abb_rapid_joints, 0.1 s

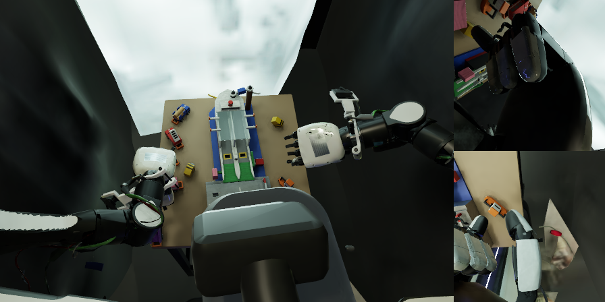R joints -16 -40 60 -106 62 -8, 367 -182 125, -25 0 -97, 5 -100 -1, 27, tips 43 99 66, 46 47 72, 22 75 5, 35 74 -9, 46 75 -28. L joints 39 -46 20 99 68 -47, 326 181 77, 7 -46 -88, 100 4 5, 41, tips 38 -107 74, 39 -40 76, 22 -73 14, 35 -74 -2, 50 -73 -16. Camera 22 43 765, 51 -3 -86, -4 -100 1
T_ROB_R: MoveAbsJ [-15.8,-39.9,60.1,-106.3,61.8,-8.3], vmax, fine, tool0;
T_ROB_R: g_MoveTo 26.6;
T_ROB_R: Set_thumb [43.4,99.5,65.7];
T_ROB_R: Set_index [45.6,47.0,71.5];
T_ROB_R: Set_middle [21.7,74.5,5.1];
T_ROB_R: Set_ring [34.9,74.4,-8.9];
T_ROB_R: Set_little [46.2,74.7,-28.1];
T_ROB_L: MoveAbsJ [39.1,-45.8,19.6,98.8,67.5,-47.3], vmax, fine, tool0;
T_ROB_L: g_MoveTo 41.2;
T_ROB_L: Set_thumb [38.2,-106.8,73.5];
T_ROB_L: Set_index [39.2,-40.3,75.7];
T_ROB_L: Set_middle [21.9,-73.2,13.7];
T_ROB_L: Set_ring [35.5,-73.9,-1.9];
T_ROB_L: Set_little [50.5,-73.2,-16.0];

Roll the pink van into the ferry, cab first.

T_ROB_R: g_MoveTo 31.4;
T_ROB_R: Set_thumb [43.4,98.7,65.5];
T_ROB_R: Set_index [45.6,47.9,71.2];
T_ROB_L: MoveAbsJ [41.9,-47.9,21.0,100.1,71.1,-51.3], vmax, fine, tool0;
T_ROB_L: g_MoveTo 46.8;
T_ROB_L: Set_thumb [38.3,-106.1,73.4];
T_ROB_L: Set_index [39.2,-40.9,75.6];
